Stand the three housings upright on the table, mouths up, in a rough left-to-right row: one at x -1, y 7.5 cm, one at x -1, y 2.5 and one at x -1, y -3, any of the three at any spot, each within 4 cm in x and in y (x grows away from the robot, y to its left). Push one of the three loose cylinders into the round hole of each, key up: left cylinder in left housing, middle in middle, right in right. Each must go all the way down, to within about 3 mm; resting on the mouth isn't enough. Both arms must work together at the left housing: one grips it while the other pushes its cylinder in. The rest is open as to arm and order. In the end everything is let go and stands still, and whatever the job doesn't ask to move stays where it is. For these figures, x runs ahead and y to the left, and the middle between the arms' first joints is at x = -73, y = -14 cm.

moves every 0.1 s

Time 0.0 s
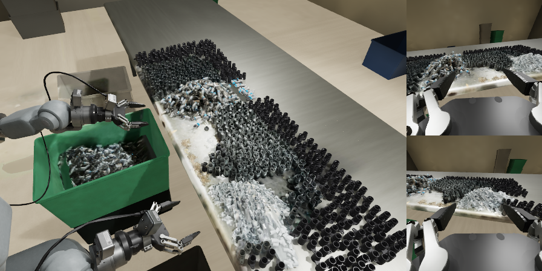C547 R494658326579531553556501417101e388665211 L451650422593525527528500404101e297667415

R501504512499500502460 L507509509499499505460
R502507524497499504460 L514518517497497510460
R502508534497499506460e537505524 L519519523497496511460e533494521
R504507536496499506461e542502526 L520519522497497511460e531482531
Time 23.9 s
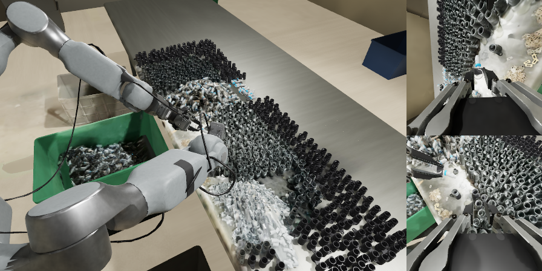C547 R516679402516577562596501474026e454590283 L498676429564571528441569458020e375574430

L501492508536537514490
L501494506536537514490
L501493506536537514490
L501493505535537515490
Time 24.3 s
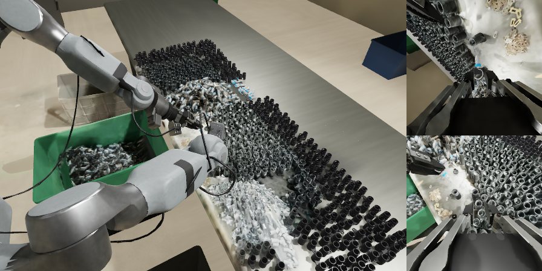C547 R516679402516577562596501474026e454590283 L497677429565571528424556533020e382561416

L502493505535537515490e511484473
L502493505535537514490e508489480
L504493493524524510490
L508490482513513505490
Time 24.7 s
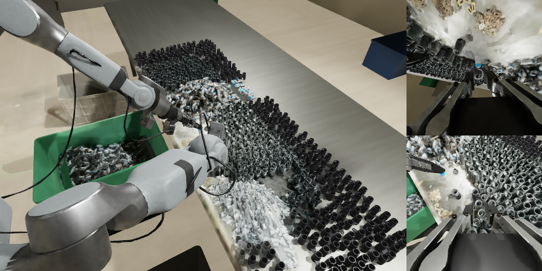C547 R516679402516577562596501474026e454590283 L497676428564571529442520579020e386557407

L510489476509511503490e501499498
L507491480508509503490e497503507
L507494480505507502490
L506496483504506501490
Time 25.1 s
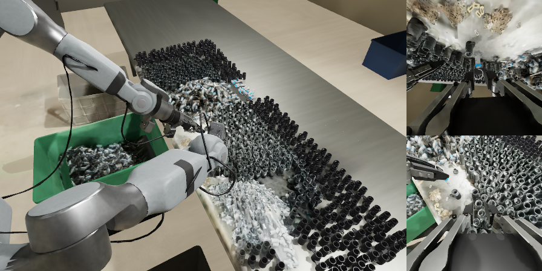C547 R516679402516577562596501474026e454590283 L499674422565570529451509587020e387557406

L504496488504505501490e498505509
L503495490503504501490e495507514
L504496488501503501490
L504496488502504501490
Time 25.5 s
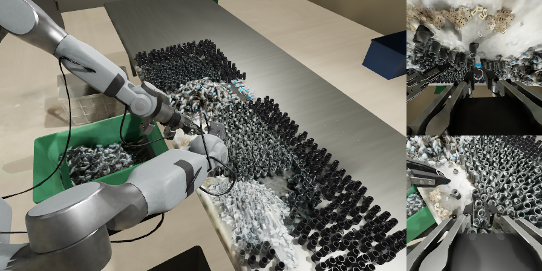C547 R516679402516577562596501474026e454590283 L499674418565571529455504589020e387558408

L505495491503504501490e498506508
L505494492503504501490e497508512
L504496492
L504496494
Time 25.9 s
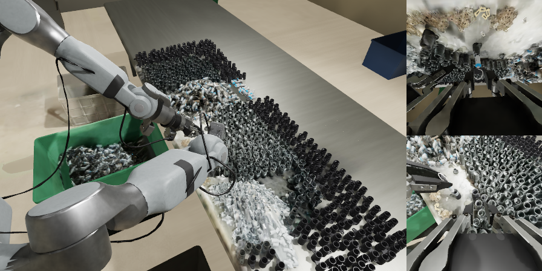C547 R516679402516577562596501474026e454590283 L500673416565571529459501591020e386560410

L503496498
L502496499
L502495499
L502495498
L502496499
L501497499
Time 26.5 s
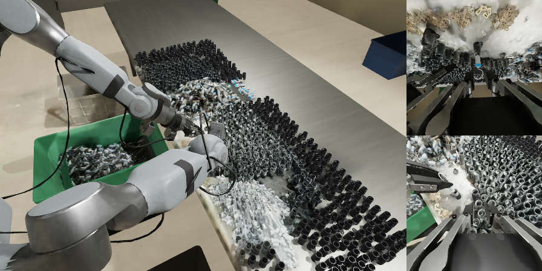C547 R516679402516577562596501474026e454590283 L501673416565571529459501591020e386560410

hold
hold
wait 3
L501503501
L502507503
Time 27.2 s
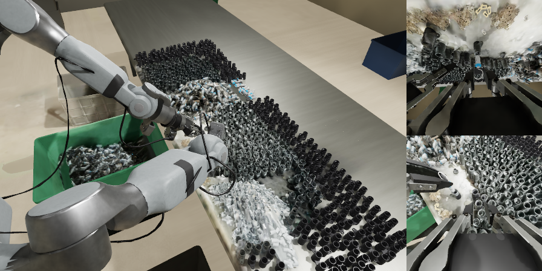C547 R516679402516577562596501474026e454590283 L501673416565570529459501591020e386561411

L502513502
L501516501e502520514
L501512499e499519516
L500511499
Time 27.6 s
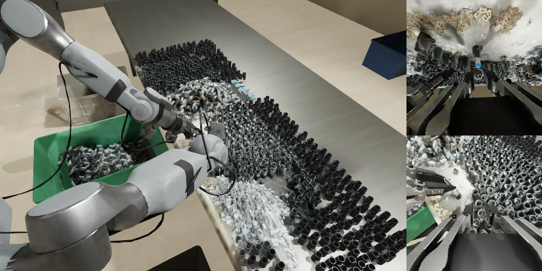C547 R516679402516577562596501474026e454590283 L501677417565570529459500591020e387565414

L501510498
L500510501
L500509500e499513509
L500508501e499515511
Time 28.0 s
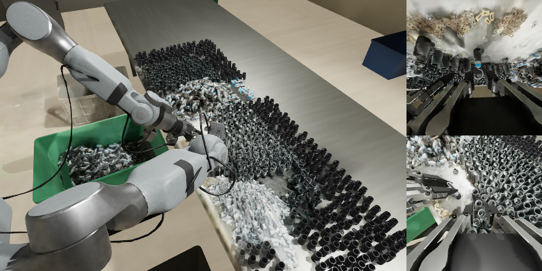C547 R516679402516577562596501474026e454590283 L501680416565570529460500591020e387569416

L499510500
L500509500
L501506501
L501503500e499508505
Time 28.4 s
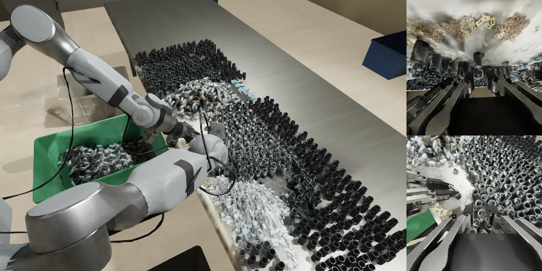C547 R516679402516577562596501474026e454590283 L501682416565570529459500591020e387571417

L500502500e499507505
L499503500
L499503500
L499503500
L500502500
hold
L499502499
L499502499
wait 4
R502506502500505500500 L499501499501500500514
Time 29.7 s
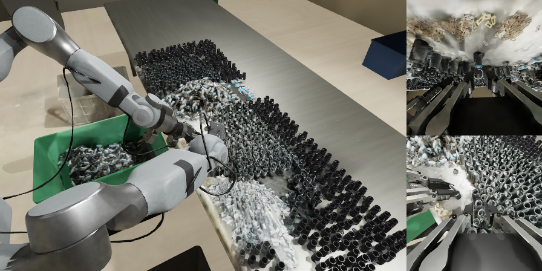C547 R516679402518577562596500472026e454590283 L502683416565570529459501591021e387573418

R504513505500510500500 L499501499501500500507
R498518505500506501500 L499501500500500500505
R496517504 L502496503
R501509501 L496486500e491497509
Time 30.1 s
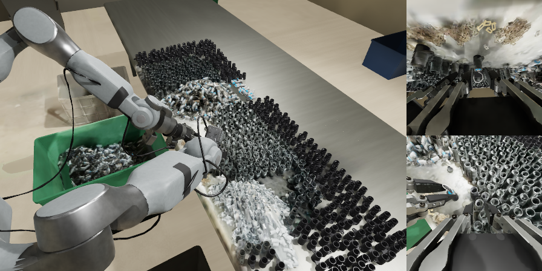C547 R516685404521577561594501466026e454593284 L500683416565570529459500591027e386573419

R502503500 L489476496e484490511
R501500499500501500474 L486477503496497497500
R501500499500501500474 L486481513492494495500
R500500500500500500480 L486489526488490493500
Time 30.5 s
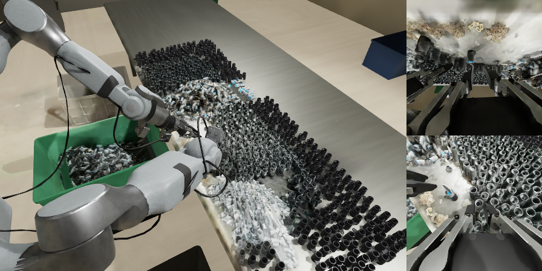C547 R517685404522577561594501465020e454593284 L495676420566570528453509588027e378571426

R500500500500500500480 L489491528487489492500
R501490499500500500480 L489494531487489492500
R501479499 L489495530486489492500
R501471501 L489496528486490493500
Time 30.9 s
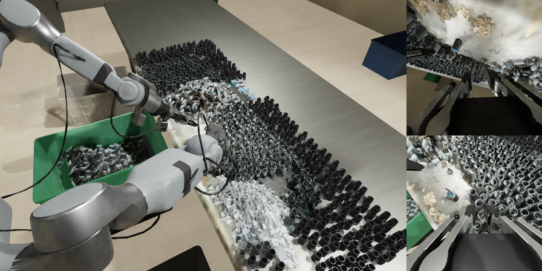C547 R517680403522577560594501465020e454591284 L490674433569567526442531575027e366575436

R500471502 L491495526488491493500
R499483501 L496496515478479490500
R499493501 L499499503466468488500e482534518
L501499496463466487500e483540516
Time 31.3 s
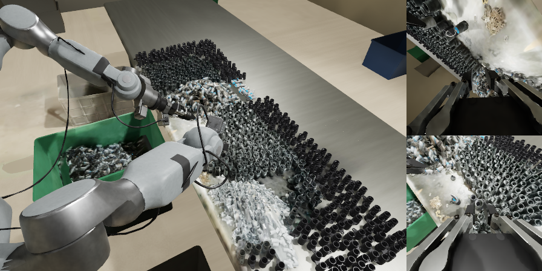C547 R517674404522577561594501465020e454588283 L488673438570567526429562534027e357584443

L501500498463465486500
L502499497463466486500
L501499498463466486500
L501498499463465486500
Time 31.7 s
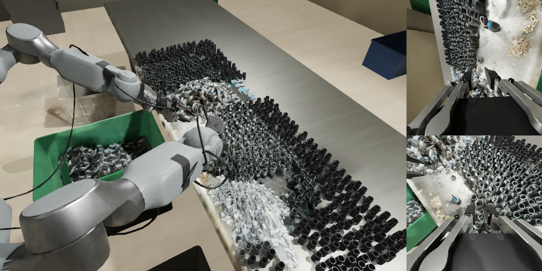C547 R517675404521577561594501465020e454588283 L489672438570567526445573459027e351599447

Re498494503 L501500498463465487500
Re498494504 L497504508474479492491
L493507522485490497491
L490512533487494499494e484494504
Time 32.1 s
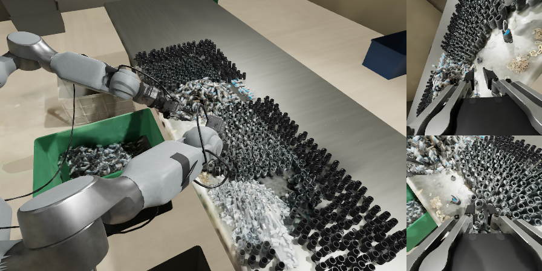C547 R517674404522577560594501465020e453587283 L488674441570568520466556425019e347605448

L489515533486495499500e486491504
L491509529492496500500
L491508525492497501500
L494507519491498500500
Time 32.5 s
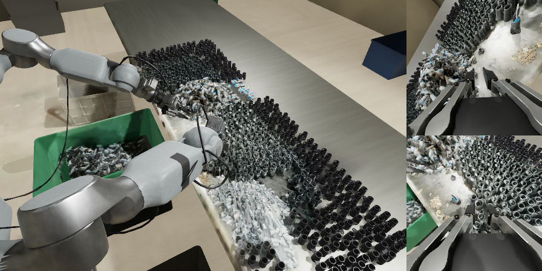C547 R517675404522577561594501465020e453587283 L485678451570571512469544416019e343603449

L493508525492496500500
L494508518494497501500
L497503511497499500500
L498502509497499500500
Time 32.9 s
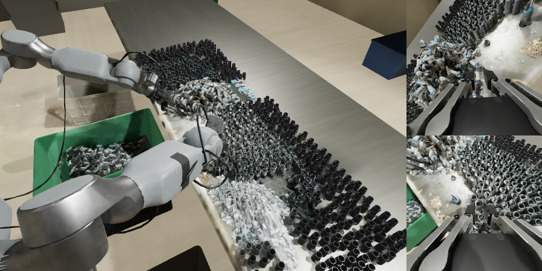C547 R517674404522577561594501465020e453586283 L483681457569572509472538412019e342604450

L497503509496498501500e501494500
L497503509497498501500e502493500
L498501509498499500500
Re499496503 L499501507497499500500
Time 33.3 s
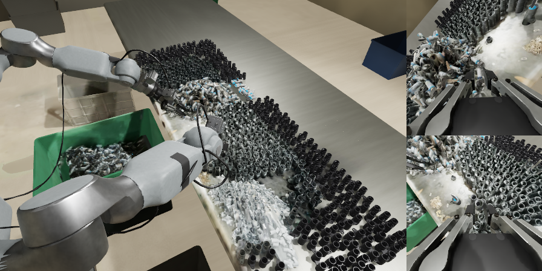C547 R517674404521576561594501465020e453586284 L482682460568573506473533409019e342603449

Re498495503 L498502508497499500500
L498503507497499500500
L498502505
L499500503
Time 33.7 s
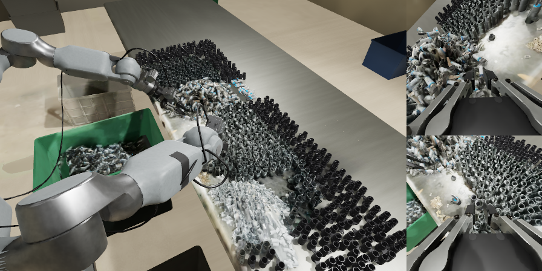C547 R517674404522577561594501465020e453585284 L481683462568573505474530408019e342603449

hold
hold
hold
hold
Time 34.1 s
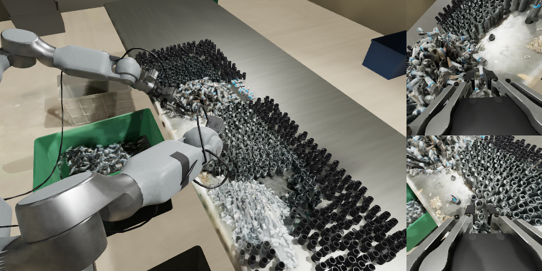C547 R517674404522577561594501465020e453585284 L481683462568573505474530408019e342604449

hold
R500487501 L501507499500499500500
R499475501 L503513497500497500500
R490478512500503500490 L503514497
R480489522500505500490 L502510497
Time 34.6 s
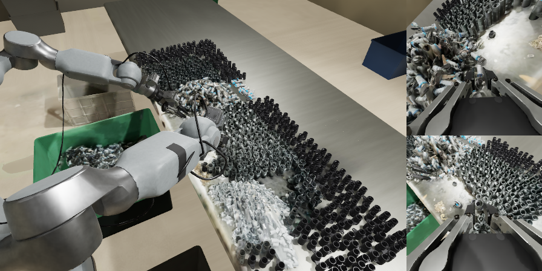C547 R515667406524576560592501462020e452581285 L481687461568573506476529407019e343605449

R472497526500503500490 L502506499501499500500
R473498525500503500490 L502505501
R475499525500504500490 L501506499
R474500525500504501490 L501506500
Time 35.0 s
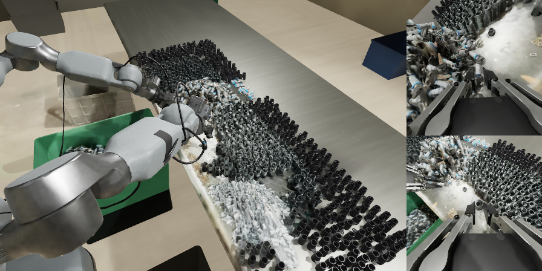C547 R505667417528576558590501456020e451581290 L482689461568573507477530407019e344606449

R474501525500504501490 L501504501
R475502525499505500490 L501502501
R474502525500504500490e498512517 L500502501e504495499
R481516518e501521511 L500502501500500501482e504495499
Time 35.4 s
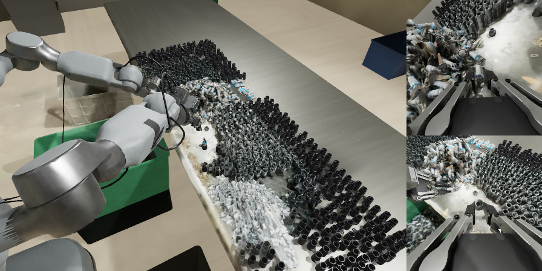C547 R496668426532576556587500451020e449583297 L482689461568573507477530407015e344606449

R489531510500501501490 L500503501501500501482
R495532505 L500502501501500501490
R499529502 L500501500500500500490
R503530499e503526501 L500501500500500500490
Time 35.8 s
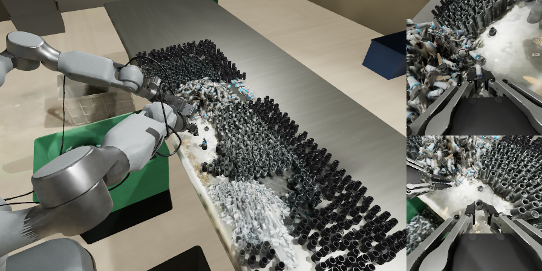C547 R494679429532577556587501450020e449591300 L483690461568573507477530407011e345605449

R502525498e503524499 L499493498
R499516499 L499485497501500500490
R502505499 L499485485506500498490
R502502499 L499490474510499496490
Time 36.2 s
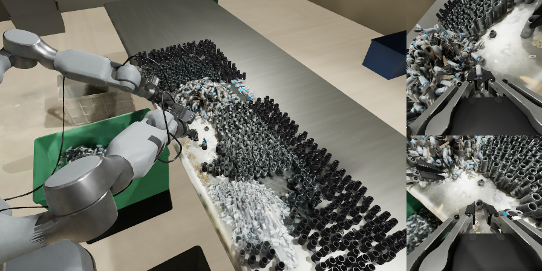C547 R493685428531577556587501450020e450596300 L482686459568572513479536409011e343604449

R502501499500501500514 L498501470507501498490
R502501499500501500507 L498506478504502499490
L499508493e504497499
Re502507497 L500512496e506497499
